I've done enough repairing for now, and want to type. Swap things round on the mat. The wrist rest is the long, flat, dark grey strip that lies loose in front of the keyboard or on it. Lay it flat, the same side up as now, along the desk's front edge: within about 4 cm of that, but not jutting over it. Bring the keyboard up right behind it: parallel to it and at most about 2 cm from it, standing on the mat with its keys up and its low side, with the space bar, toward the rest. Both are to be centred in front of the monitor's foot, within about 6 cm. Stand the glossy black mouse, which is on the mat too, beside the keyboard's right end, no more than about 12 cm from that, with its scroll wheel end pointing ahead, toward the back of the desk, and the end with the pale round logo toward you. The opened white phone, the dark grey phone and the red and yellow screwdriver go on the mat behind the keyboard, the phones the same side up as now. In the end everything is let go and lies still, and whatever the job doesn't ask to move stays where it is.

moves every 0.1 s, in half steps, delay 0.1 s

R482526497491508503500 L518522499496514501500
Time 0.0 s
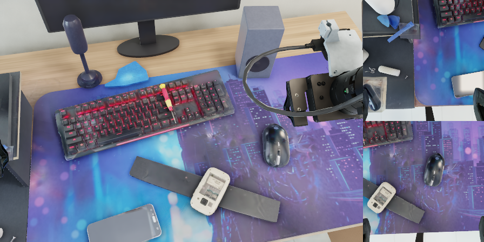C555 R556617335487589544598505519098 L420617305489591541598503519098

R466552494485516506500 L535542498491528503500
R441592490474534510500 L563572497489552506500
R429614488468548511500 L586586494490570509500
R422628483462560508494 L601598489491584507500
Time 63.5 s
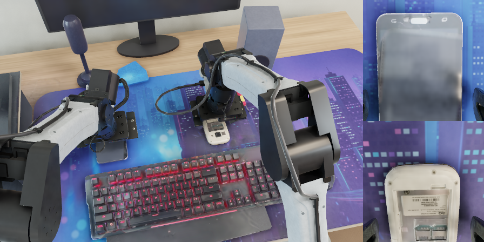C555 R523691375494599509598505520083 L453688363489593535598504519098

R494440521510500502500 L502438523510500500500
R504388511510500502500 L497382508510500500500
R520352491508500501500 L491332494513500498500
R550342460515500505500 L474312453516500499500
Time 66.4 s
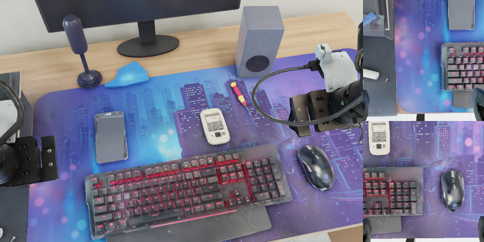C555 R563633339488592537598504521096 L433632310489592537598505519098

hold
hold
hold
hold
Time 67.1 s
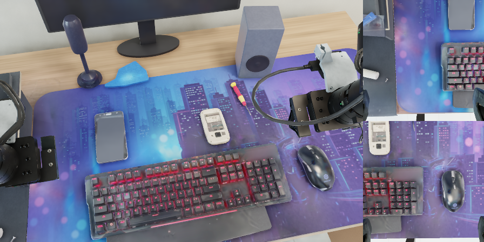C555 R563634339488592537598505521096 L433632310489592537598505519098

done
